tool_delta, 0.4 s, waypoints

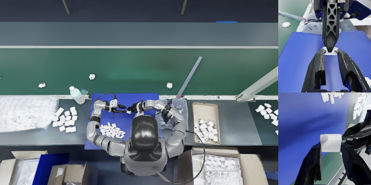R -54 1003 394, -73 68 7, -68 -73 1, 31. L -83 991 393, 95 30 -4, -4 0 -100, 21. Camera 1122, 1 88 47, 100 -1 0

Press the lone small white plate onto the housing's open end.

R501499501491500512483 L501500501500500500488
